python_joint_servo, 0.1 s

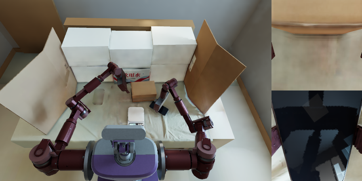R joints 149 -68 -126 -83 52 122 -19, 484 -261 40, -2 1 -100, 82 -57 -2, 78. L joints 13 96 -29 -50 -73 86 33, 626 9 137, 3 -37 -93, -99 -11 1, 92. Camera -154 -27 1245, 56 -3 -83, -1 -100 3
right.servo_j([2.608, -1.181, -2.201, -1.456, 0.908, 2.134, -0.337])
right.gripper.move(0.078)
left.servo_j([0.220, 1.683, -0.506, -0.880, -1.266, 1.502, 0.575])
left.gripper.move(0.092)

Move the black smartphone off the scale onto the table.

right.servo_j([2.590, -1.117, -2.191, -1.461, 0.915, 2.107, -0.521])
right.gripper.move(0.066)
